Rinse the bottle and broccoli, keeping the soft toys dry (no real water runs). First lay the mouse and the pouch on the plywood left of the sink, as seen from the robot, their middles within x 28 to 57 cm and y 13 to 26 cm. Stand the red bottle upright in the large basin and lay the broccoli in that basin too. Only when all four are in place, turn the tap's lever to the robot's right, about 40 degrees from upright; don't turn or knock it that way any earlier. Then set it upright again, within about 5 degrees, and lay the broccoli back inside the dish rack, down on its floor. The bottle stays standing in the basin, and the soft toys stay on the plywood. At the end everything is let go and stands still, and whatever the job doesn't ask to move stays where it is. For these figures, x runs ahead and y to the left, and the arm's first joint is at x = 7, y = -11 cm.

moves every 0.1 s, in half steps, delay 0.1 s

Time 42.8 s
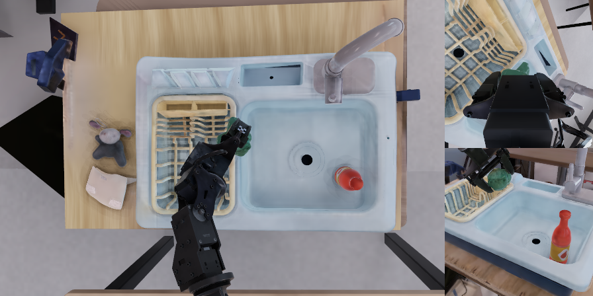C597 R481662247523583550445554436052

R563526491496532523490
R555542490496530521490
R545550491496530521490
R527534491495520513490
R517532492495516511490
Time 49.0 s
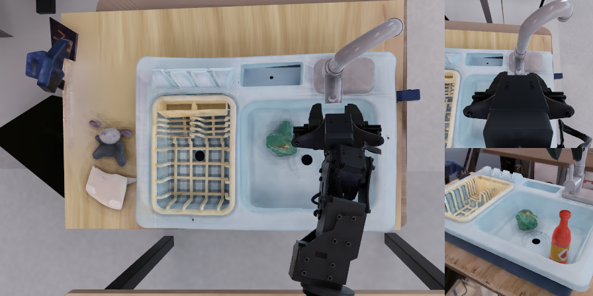C597 R513645255506583556400508499032

hold
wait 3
R499514510
R500526520502500500500
R498528516
R497526512
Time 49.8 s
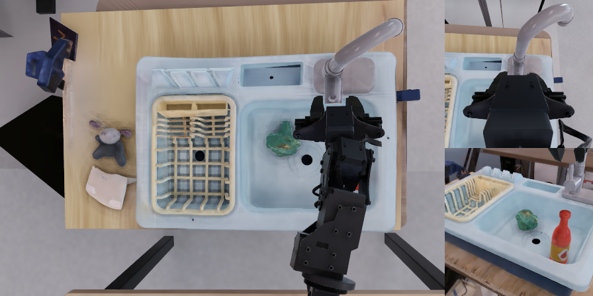C597 R514648258506581558400508500032

R499522512
R499522510
R499520508
R496512504
R496512504
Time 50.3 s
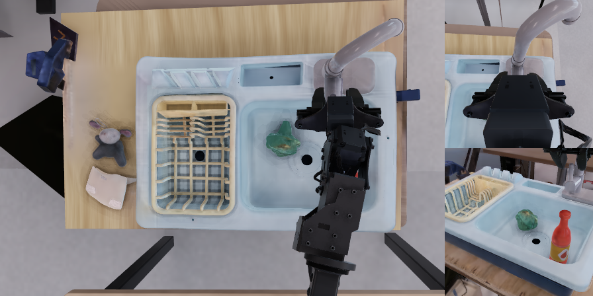C597 R514652261507582557400508500032

R497512506
R497516508
R497514506
R496508502500500500468
R496504500500500500468
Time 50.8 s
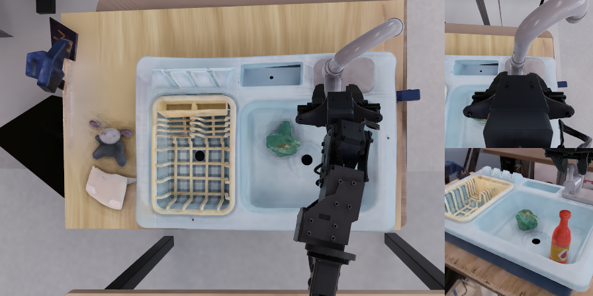C597 R515654262507581558400508500018

R496502500500500500482
R498502498498500500492
R500502498498500500492
R500504498500500500492
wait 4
R506498499500500516492
R512500501499500530492
R516502498498502536491
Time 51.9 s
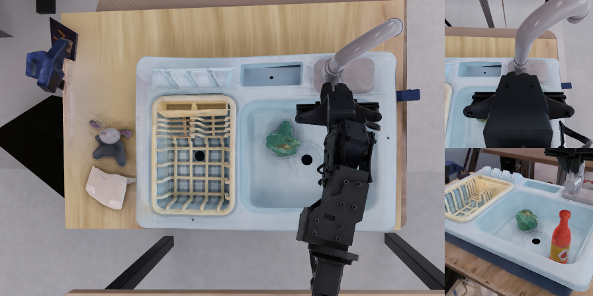C597 R514654262498581559400497500009

R518502498498502536492
R518504498498502536492
R516504498498502538492
R516506498498500538492
R514506498498500538492
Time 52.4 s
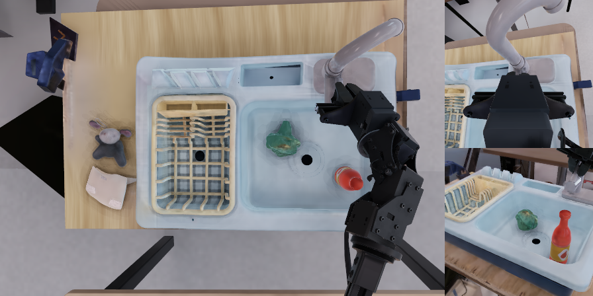C597 R517654262474577559405468500009

R514506498498500538491
R512508499498500538492
R510508499498500538492
R510508499498500538491
R506506499499500524491
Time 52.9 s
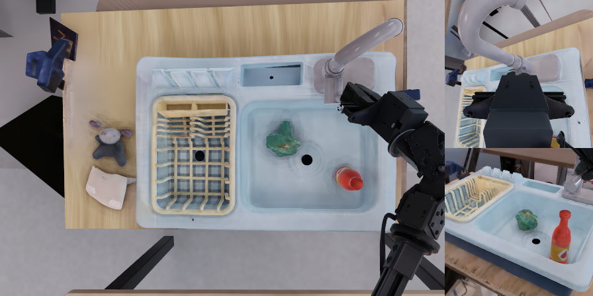C597 R520655262449563558423437500009

R502504500499500508492
hold
hold
R494500499497498488492
R490496497497498474492
R487492495498498464492
